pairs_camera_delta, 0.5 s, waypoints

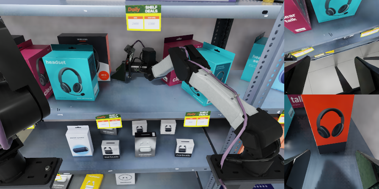R -140 -118 880, -99 -8 12, 15 -51 85, 87. L -362 -44 467, 23 -3 97, 96 16 -22, 86. Camera 424, 1 -84 -55

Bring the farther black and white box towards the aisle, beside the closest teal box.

R: position x=-57 y=-5 z=+0 rotation rx=+0.6 ry=+3.1 rz=+2.3 | L: position x=+0 y=+0 z=+0 grip=+1
